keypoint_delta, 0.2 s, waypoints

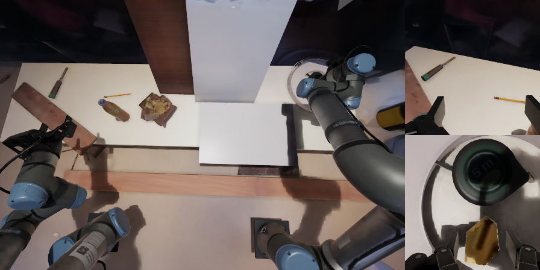R 580 823 424, 7 98 19, 93 0 -36, 56. L -570 579 181, -30 43 85, 95 0 33, 87. Camera 842, -2 98 21, 100 2 0

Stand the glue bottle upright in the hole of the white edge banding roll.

R495453497471501511529501487 L499500500498500498506500502
